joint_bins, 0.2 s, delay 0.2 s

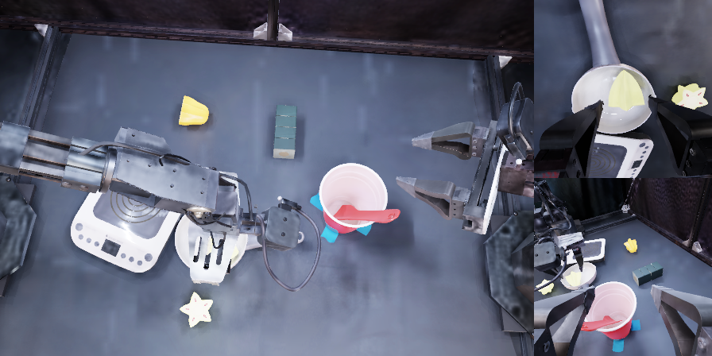R joints -20 -52 70 -1 3 10, 95 -200 202, 32 88 -37, 91 -39 -14, 61. L joints 1 17 10 -1 61 2, 4 58 59, 0 -2 -100, -100 4 0, 54. Camera -173 -16 761, 38 1 -92, 6 -100 2

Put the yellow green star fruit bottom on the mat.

128 128 128 128 128 128 255 128 130 129 128 125 128 230
